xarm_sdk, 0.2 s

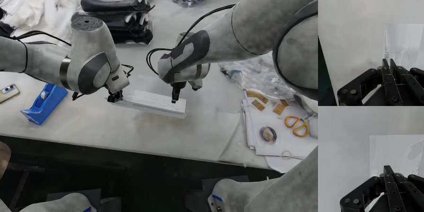R 452 -136 16, -24 6 -97, -94 24 25, 1. L 419 119 134, 3 -2 -100, 97 -25 4, 9. Camera 71 2 695, 46 -7 -88, -8 -100 4
right.set_servo_cartesian([452.0, -135.6, 16.4, 165.7, 0.1, -104.3])
right.set_gripper_position(10)
left.set_servo_cartesian([418.8, 119.4, 134.3, 177.9, 0.9, 75.5])
left.set_gripper_position(84)

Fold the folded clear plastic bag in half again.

right.set_servo_cartesian([459.9, -140.5, 28.0, 165.6, 0.0, -104.4])
right.set_gripper_position(8)
left.set_servo_cartesian([465.3, 112.6, 123.1, 180.2, 0.1, 75.4])
left.set_gripper_position(1)
